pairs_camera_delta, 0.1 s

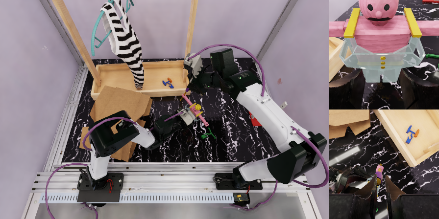R 102 -92 729, -67 -8 74, 48 -80 35, 14. L 124 25 863, 78 -49 38, 58 80 -15, 54. Camera 853, -2 -51 -86

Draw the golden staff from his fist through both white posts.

R: position x=+10 y=-9 z=-41 rotation rx=+1.1 ry=+0.0 rz=-0.1 grip=-3 | L: position x=+0 y=+0 z=+0 grip=-40
